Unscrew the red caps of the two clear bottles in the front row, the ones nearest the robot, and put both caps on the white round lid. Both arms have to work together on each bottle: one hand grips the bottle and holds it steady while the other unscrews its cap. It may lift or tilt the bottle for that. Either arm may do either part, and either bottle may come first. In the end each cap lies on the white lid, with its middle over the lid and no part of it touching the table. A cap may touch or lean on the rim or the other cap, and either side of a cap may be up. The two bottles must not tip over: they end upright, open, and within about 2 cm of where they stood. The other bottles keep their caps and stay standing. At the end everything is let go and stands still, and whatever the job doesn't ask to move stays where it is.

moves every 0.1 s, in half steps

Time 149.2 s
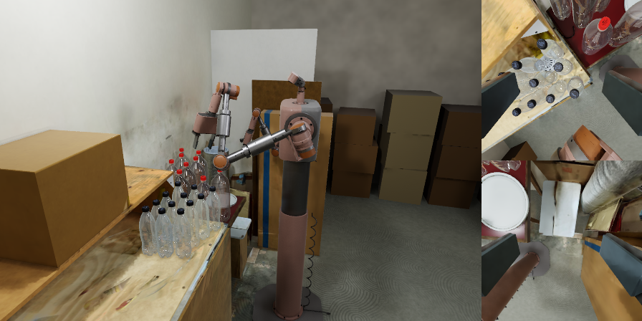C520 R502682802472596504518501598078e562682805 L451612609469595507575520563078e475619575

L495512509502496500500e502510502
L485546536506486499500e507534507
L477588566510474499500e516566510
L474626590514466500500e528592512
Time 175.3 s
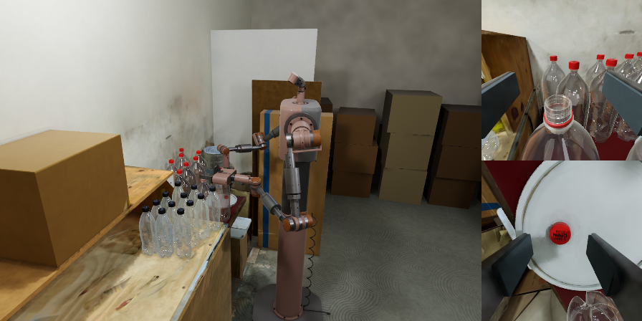C520 R472739754501600500444501417052e537669804 L446662651406500534534500594077e553684555

R498478500 L504480497
R498492500 L502492500
hold
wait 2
L505496503502502502500e504500499
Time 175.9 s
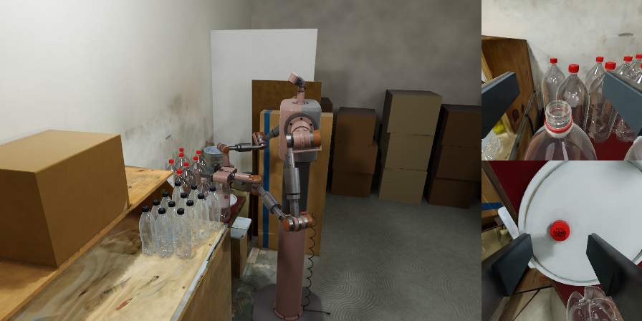C520 R472738754501600500444501417052e536669805 L446660650406500534534500594077e553684555

L515486518507508507500e516502500
L532478538510518513500e531504502
L550480554510526515500e545506504
L563494564508530513500e553506505
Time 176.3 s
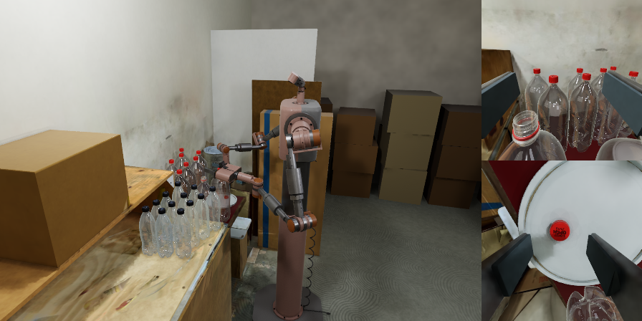C520 R472738754501600500444500417052e536669805 L454655660413488547548496588077e559685555

L574510570503534510500e555504506
L580530570497534506500e555502504
L575544562492532501500e551500503
L561548548492524497500e541500504
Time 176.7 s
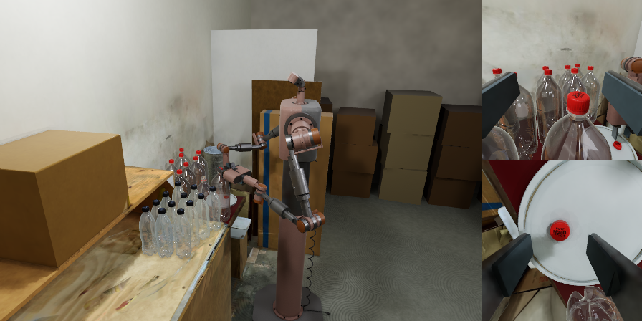C520 R472738754501600500444500417052e536669805 L470661673427487567568498574077e569685556

L538532525494514497500e525500503
L516516510496506499500e510500501
hold
hold
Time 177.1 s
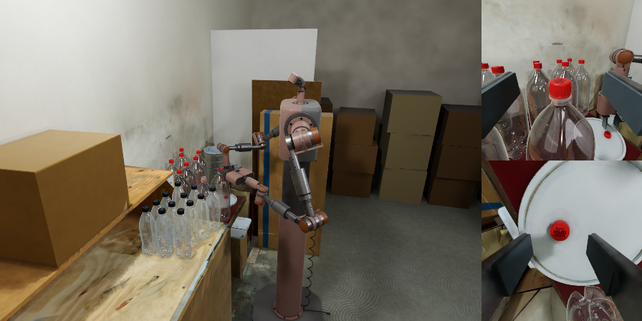C520 R472738754501600500444500417052e536669804 L473665676430489570571499571077e572685557

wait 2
R500498500500546500500 L495508505498498498500
R500500500500594500500 L491516507495498497500
R502500500500608500500 L489520510499498494500e507508523
R502500498498606500500 L488520512497498494500
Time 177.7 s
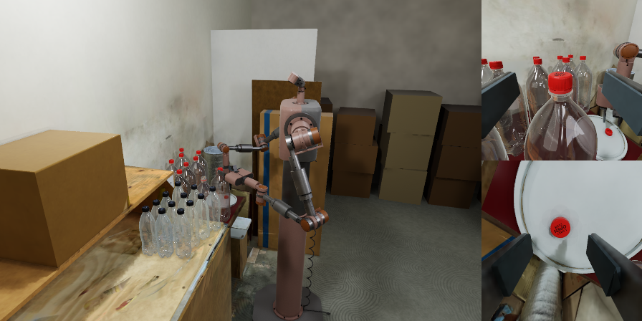C520 R471737755500600500405500470052e539672800 L471668677429493570570500572077e573687560

R501500496498606500500 L486518514495498495500
R503502495498606498500 L488516514499498492500
R503502495498606498500 L488514516497498496500
R502502498500608500500 L486514516495498497500
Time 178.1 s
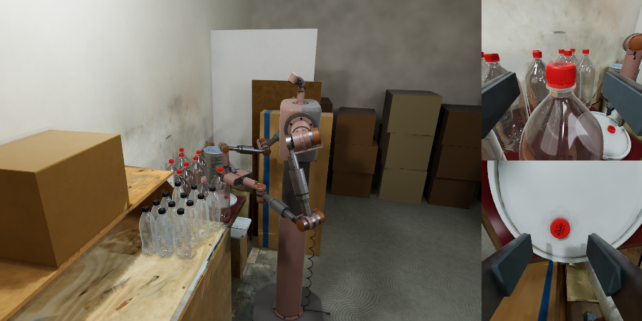C520 R471737755500600499413500550052e543676793 L468671680427497568568500573077e568687561

R502500498500606500500 L484512516495500497486e457500498
R501500496498602500500 L486510516497500496486
R501500496498558500500 L491506509
R501500496500554498500 L491506509
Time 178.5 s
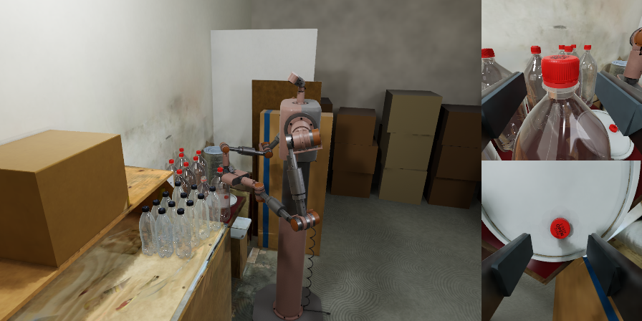C520 R471737755500600500459500591052e545679786 L466673682427500568568500573063e562688562

R502500500500574498500 L489506510
R502500498498566500500 L489506510
R502502498500532500500 L495504505500500500460
L498502502500500500460
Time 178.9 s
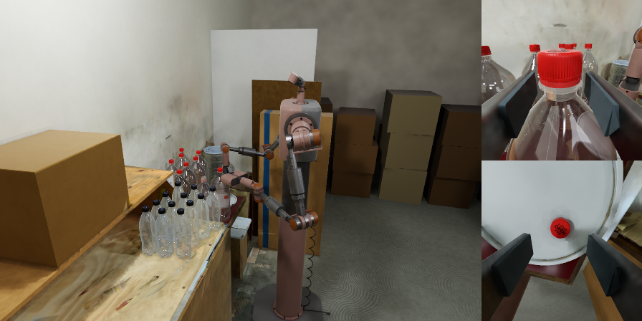C520 R471737755500600500494500600052e547679781 L465674684427500568568500573038e562688564

L500500500500500500478
L500500500500500500491
L500500500500500500491
L500500500500500500491
R500492500 L500492500
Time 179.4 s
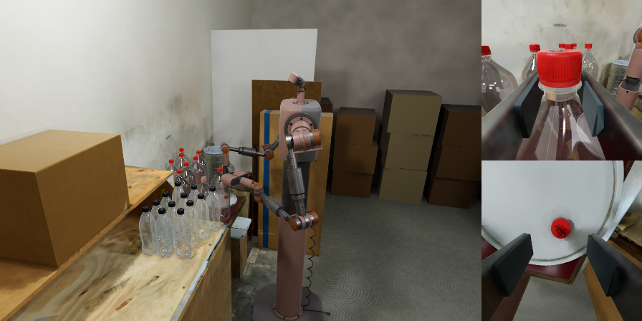C520 R471737755500600500494500600052e547679781 L464674684427500568568500573031e561688564

R500484500 L500484500
R500476500e492496515 L500476500
R498470500e490494516 L500470500
R498470502 L500470502
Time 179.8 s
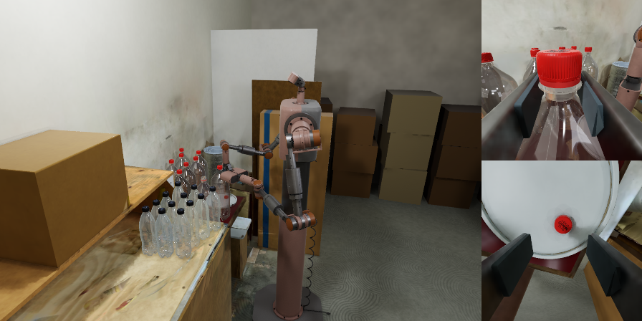C520 R471732754500600499494501600052e545679782 L464670684427500568568500573031e557687562

R500474500 L500470500
R498484500 L500482500
R498494500 L500494500e503502504
Le507502505
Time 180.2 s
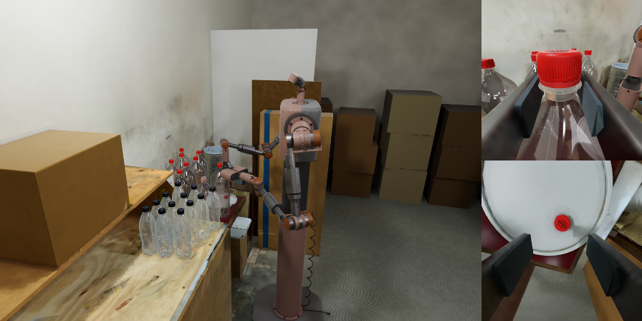C520 R471729754500600499494501600052e544678783 L464667684427500568568500573031e554687561

hold
hold
hold
L498502512494500503490e491502511
L492510546484500512490e473508538
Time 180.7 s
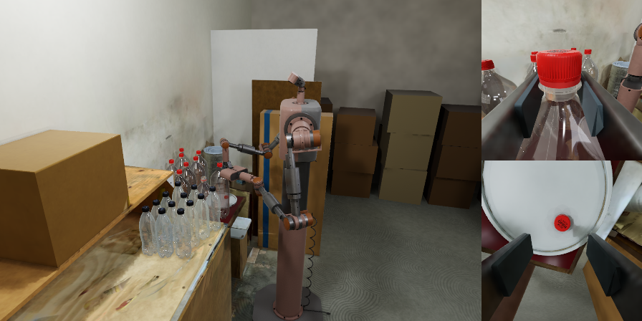C520 R471729754500600499494501600052e544678783 L464667686427501568568504573031e553687564

L487516583474502520490e455510567
L488512605467502525490e443508585
L492504602469502525490e445502582
L496500569480504517490e461498556
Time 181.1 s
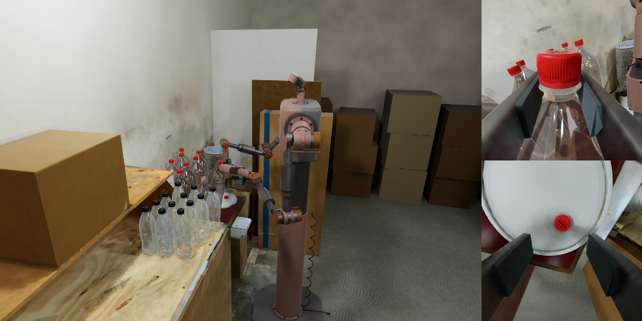C520 R471729754500600499494501600052e544678783 L462670704427503569566531568030e544688578

L498498533493502507490e483498525
L501500508
hold
hold
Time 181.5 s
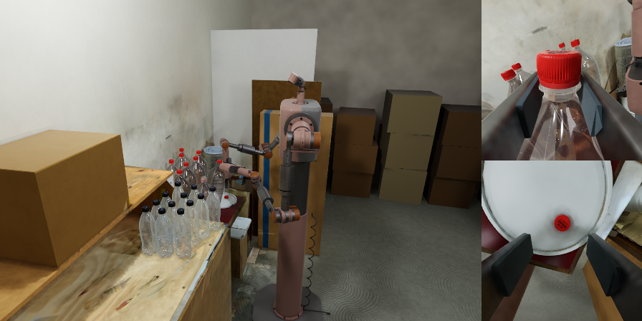C520 R471729754500600499494501600052e543677782 L462670707428504569566533567030e542688580

hold
R485466482495502505500e485492496
R450374434484506514500e447466483
R426266387473508524500e402428465
R436192361468504531500e378398452
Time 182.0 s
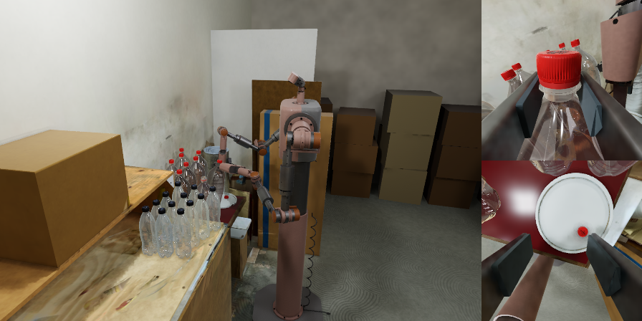C520 R462697739489599487500513599052e532669779 L462670707428504569566533567030e542688580

R470304415480498519500e425432470
R498318428484494518500e435428471
R522300426484496516500e433414465
R522330438489492520500e445424469
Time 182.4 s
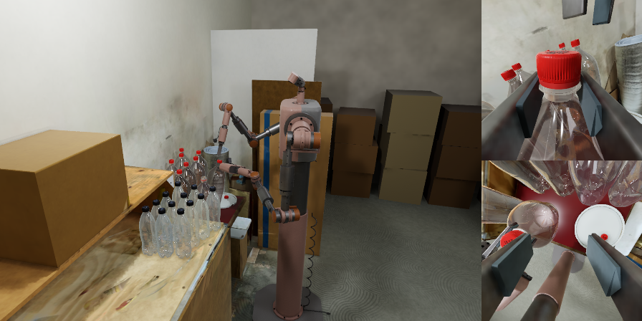C520 R462657723477594474494525597052e518654772 L462670707428504569566533567030e542688580

R511428476495496509500e478466487
R501484496
hold
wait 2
R504514471e500500498
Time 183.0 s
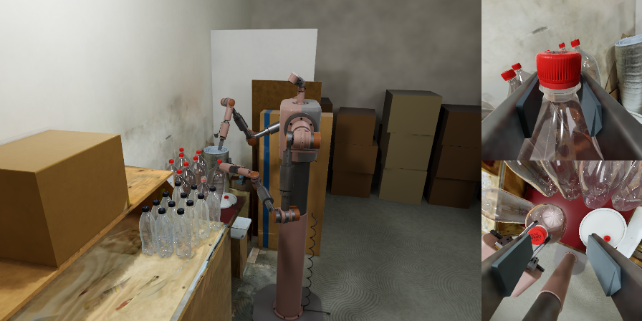C520 R463652720475593472494527596052e515650770 L462670707428504569566533567030e542688580

R513540421501498494500e499498494
R518550415503494492500e497496492
R512530454503494495500e499498496
R505508489
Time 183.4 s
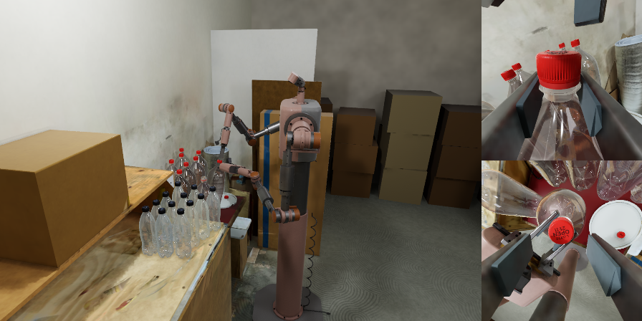C520 R466659708480594473492526596052e515650769 L462670707428504569566533567030e542688580

hold
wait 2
R496508499500502502495
R492516497500502502495
R494514497
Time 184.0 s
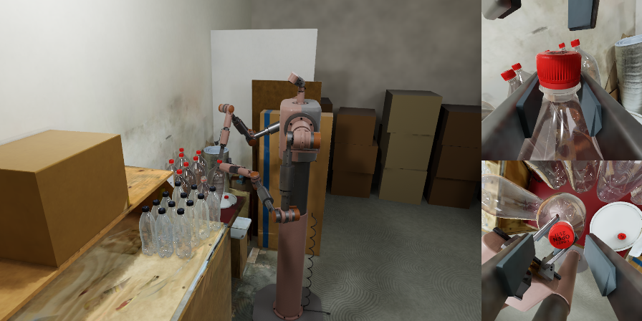C520 R465660708479594473493526596047e515651770 L462670707428504569566533567029e542688580

R497514496
R497514496
R497516496
R495514497
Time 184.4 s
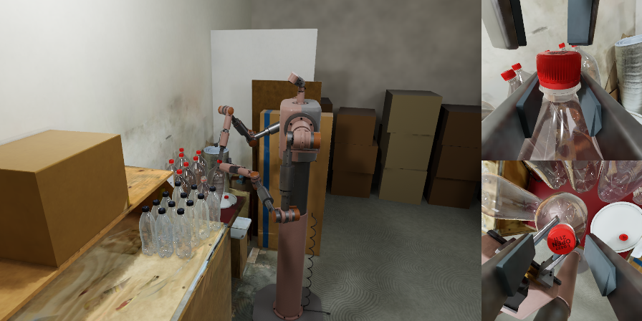C520 R464662707479594473493527596047e516652770 L462670707428504569566533567029e542688580

R497514496
R497512496
R497510496e500502512
R500508498e498500512
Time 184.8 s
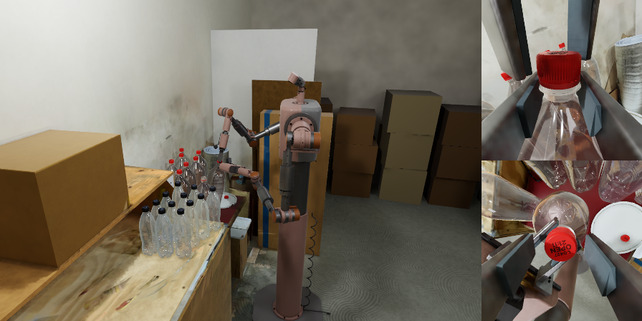C520 R464665706479594473493526596047e517653770 L462670707428504569566533567029e542688580

R500504500500498500460
R500502500500500500460
R500500500500500500471
R500500500500500500472 L500500500500500500504
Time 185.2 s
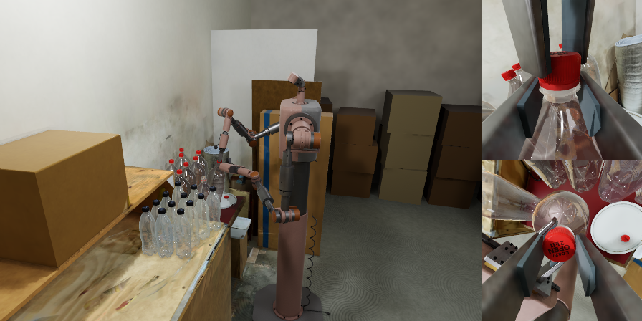C520 R464665707479594473493526596030e516652772 L462670707428504569566533568029e542688580

R500500500500500500472
R500500500510456513490
R500500500519412524490
R500500502522402527490
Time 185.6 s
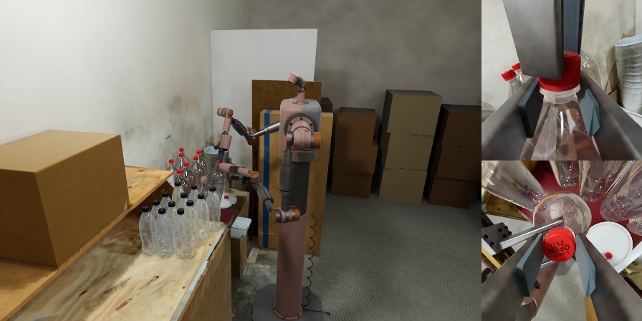C520 R464665706480594472451515586030e514650776 L462670707428503569566533568028e542688580

R499498504522402529490
R499498504522400529490
R500500502522402527490e491486519
R498500502522404527490e495490509
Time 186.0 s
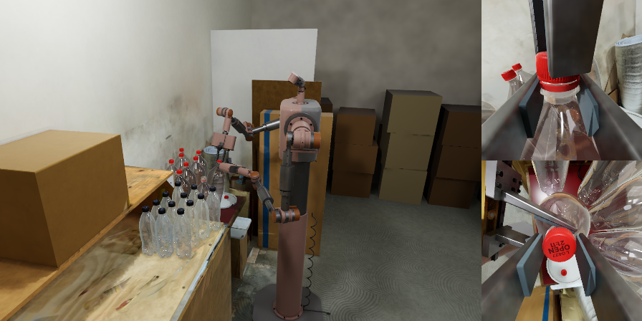C520 R464665706480594472404488527030e511645783 L462670707428503569566533568027e542688580

R500500500522402527490
R500498500522402527490
R498498502522402529490
R498500502522404529490e499496504
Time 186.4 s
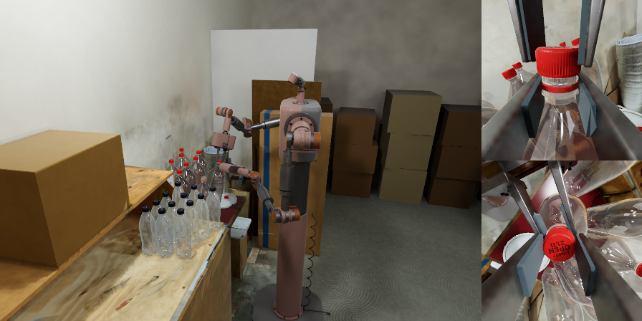C520 R464665706480594473418469451030e509641788 L461670706427504568565534568025e542688580

R499500504522402529490e502502498
R500500502522404527490
R500500500522402527490
R498500500522402527490e501502494
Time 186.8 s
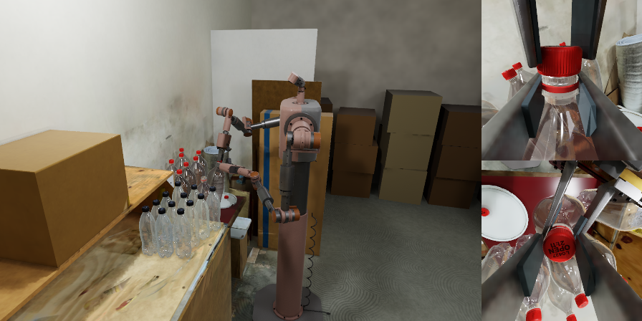C520 R464665707480594473484470406030e508640789 L461670706427504568565534568025e542688580

R500498500522404527490e503508492
R503488504512448514490
R505478505503490504490
R503482506e507516477
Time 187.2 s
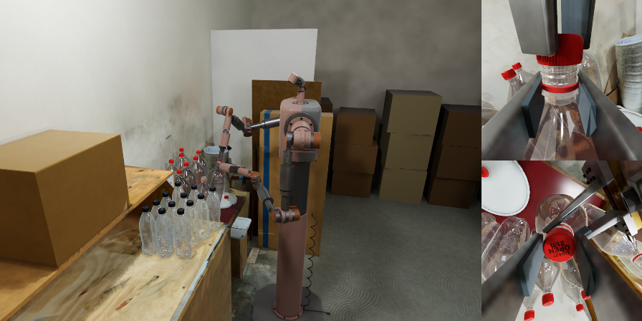C520 R465662708480594474518477404030e509640788 L462670706427504569566533568025e542688580

R500492502e509518477
R503500495
hold
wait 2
R490490516491514495490e506506511
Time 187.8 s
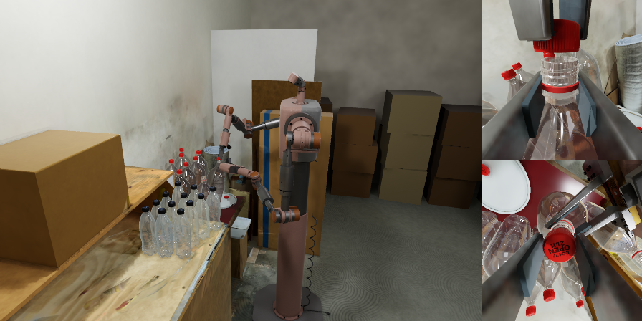C520 R464661708479594473516476404030e510642786 L462670706427504569566533568025e542688580

R469470555470544484490e517522536
R454458589454564476490e528534557
R461466582463554481490e525528549
R482484543482524490490e513512522
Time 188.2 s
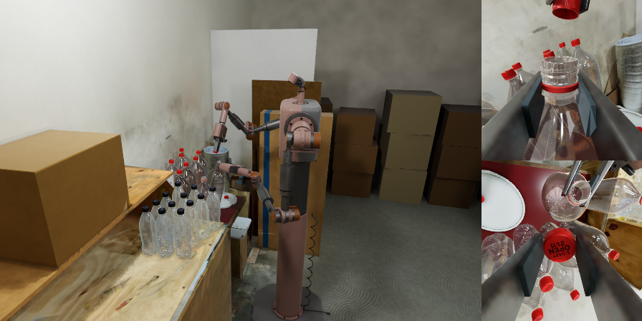C520 R457654722479588458477454414030e514647794 L462670706427504569566533568025e542688580

R495494511496506499490
hold
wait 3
R492538501501510492490e508514497
R481638509507534475490e531548492
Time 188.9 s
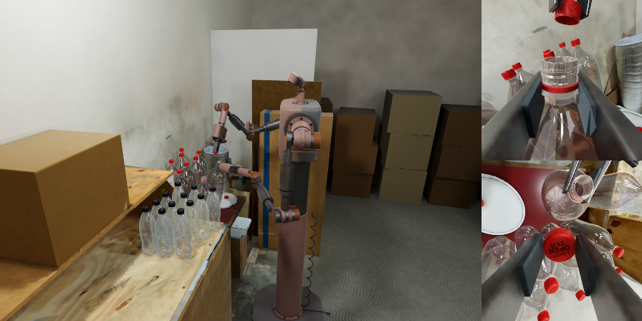C520 R455661723480589460468455417030e516650794 L462670706427504569566533568025e542688580

R489760526517560459490e562588483
R527850547528572452490e590610477
R533722532520540471490e559566486
R564720541524534472490e562562483
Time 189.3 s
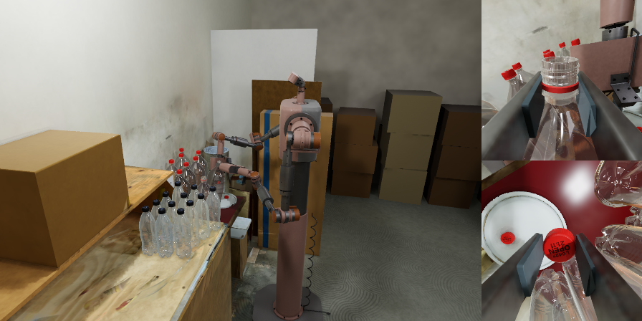C520 R459714730492598480429480433030e529666790 L462670706427504569566533568025e542688580

R584744555531542474490e576566479
R596708551527530478490e568556484
R547588522511510490490e532524496
R510518503
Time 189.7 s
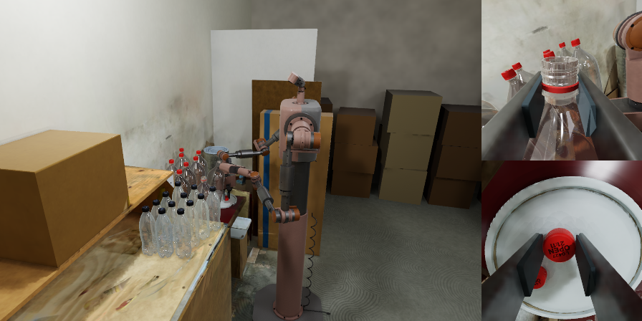C520 R472746738502600495417499445030e539675788 L462670706427504569566533568025e542688580

hold
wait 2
L500500486505500495500e506500487
L501498451518498485500e525500460
L506498412529498476500e549500431
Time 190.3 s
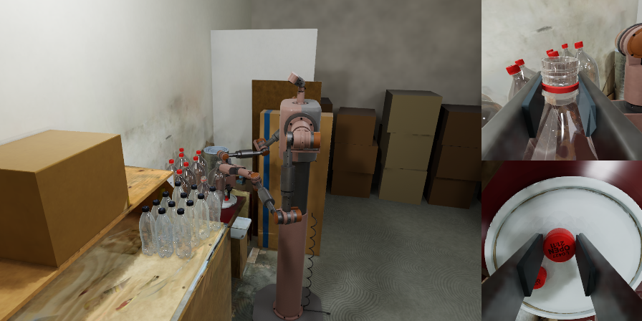C520 R472746738502600495417499444030e539675788 L462669700427502569568521571025e545688575

L511492393531498475500e561494415
L514488401529498478500e555490420
L511490434518498485500e539490446
L504496471505500495500e517496477
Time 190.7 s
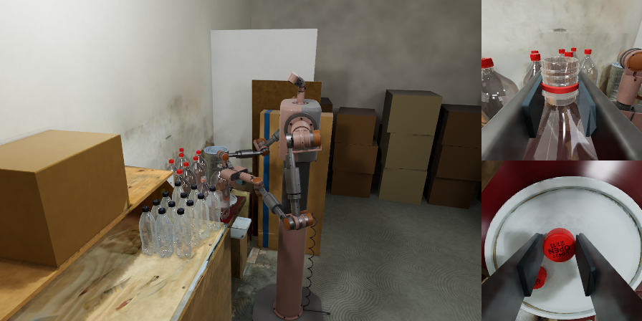C520 R472746738502600495417499444030e539675788 L464667684427501568568500573025e554687562

L503500494
hold
hold
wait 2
R500504500 L500504500
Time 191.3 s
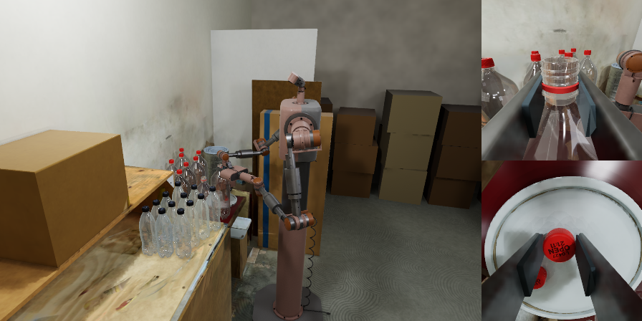C520 R472746738502600495417499444030e539675788 L464667684427500568568499573025e555687562

R500508502502500502490 L500510500
R500510502 L500512498
R500508500504500499490 L500512498
R500508498 L500510500e522506511
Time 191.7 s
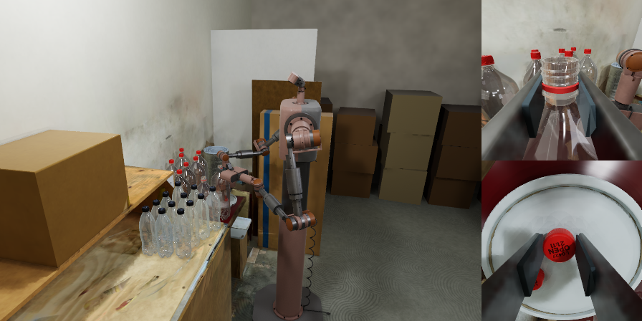C520 R471747738501600495417498444030e539675787 L465669684427500568568500573025e558687562

R502508500 L500508500e522506511
R500506500 L502506498
R500506500502500500490 L502506498
R500506500 L500506500
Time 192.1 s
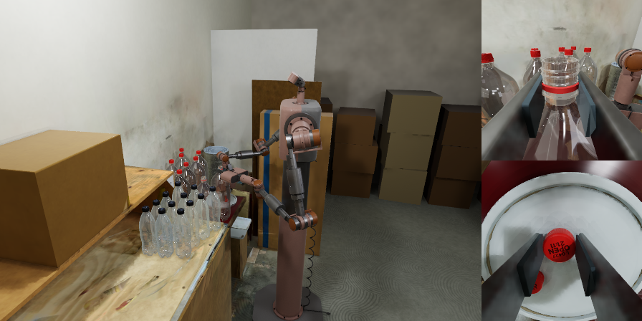C520 R471748737501600496417499444030e539675786 L465670683427500568568500573025e561688563

R500504500 L500506500
R500504500502500502490 L500506500
R500504500 L500506500
R502504500 L500506500
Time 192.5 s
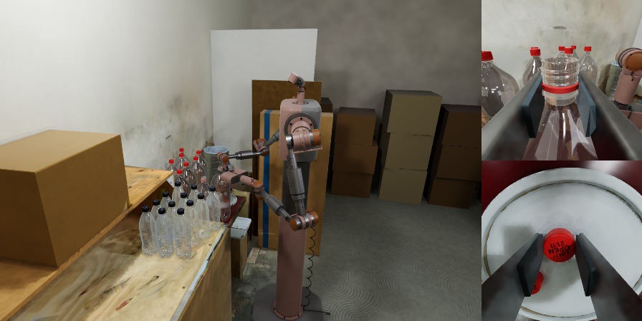C520 R471749738501600498417499444030e539675786 L465671683427500568568500573025e562688564

R502506500 L500506500
R500506500 L500506500
R500504500502500500490 L500504500
R500504500 L502506500
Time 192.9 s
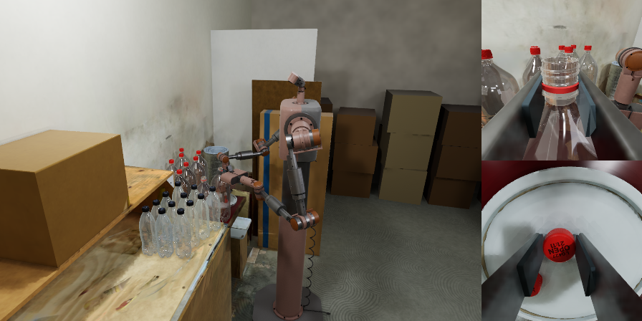C520 R471750738501600498417499444030e539675786 L465672683427500568568500573025e563688564

R500506500 L502506500
R500506502 L500504500
Re493494505
Re493494505
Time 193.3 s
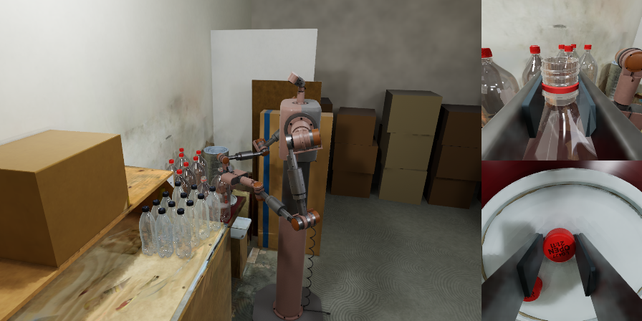C520 R471751737501600498417500444030e538675786 L465673683427500568568500573025e564688565

hold
hold
hold
hold
R500500500502500500516 L500502500500498500521
